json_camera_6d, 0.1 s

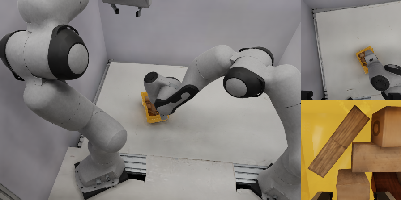R 62 48 1247, 21 54 81, -23 -78 58, 42. L -94 -360 907, 1 67 74, 97 19 -18, 78. Camera 993, 0 -67 -74
{"right": {"position": [0.062, 0.048, 1.247], "rotation": [-0.949, 0.314, 0.040, -0.233, -0.779, 0.582], "gripper": 0.042}, "left": {"position": [-0.094, -0.360, 0.907], "rotation": [0.262, -0.715, 0.648, 0.965, 0.187, -0.183], "gripper": 0.078}}

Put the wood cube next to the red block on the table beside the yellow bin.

{"right": {"position": [0.062, 0.048, 1.247], "rotation": [-0.949, 0.314, 0.040, -0.234, -0.780, 0.581], "gripper": 0.041}, "left": {"position": [-0.094, -0.360, 0.907], "rotation": [0.262, -0.715, 0.648, 0.965, 0.187, -0.183], "gripper": 0.078}}
